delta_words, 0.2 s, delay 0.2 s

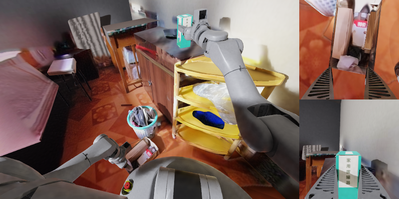R 194 147 818, -11 -4 99, 99 -1 11, 68. L -278 857 356, -4 98 18, 77 14 -62, 99. Base. Head 14 41. Camera 992, -8 64 77, 99 12 0

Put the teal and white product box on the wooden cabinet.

R right 2 down 6 away 2 tipaway 0 close 17 L away 2 tipaway 0 open 1 B500500500
